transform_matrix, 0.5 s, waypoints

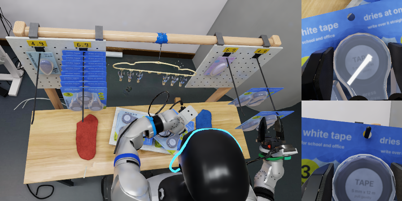R 215 -340 337, 87 9 49, 5 -99 10, 46. L 276 -101 98, 32 -41 -85, -80 -60 -2, 47. Camera -5 194 939, 41 -19 -89, -4 -98 19
right matrix: -0.498 0.051 0.866 0.215 0.061 -0.994 0.094 -0.340 0.865 0.100 0.492 0.337; gripper: 0.046
left matrix: 0.510 -0.797 0.324 0.276 -0.686 -0.604 -0.405 -0.101 0.519 -0.015 -0.855 0.098; gripper: 0.047

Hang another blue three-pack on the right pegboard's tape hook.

right matrix: -0.498 0.051 0.866 0.215 0.061 -0.994 0.094 -0.340 0.865 0.100 0.491 0.338; gripper: 0.028
left matrix: 0.743 -0.484 0.462 0.283 -0.410 -0.875 -0.258 -0.087 0.529 0.002 -0.849 0.105; gripper: 0.028
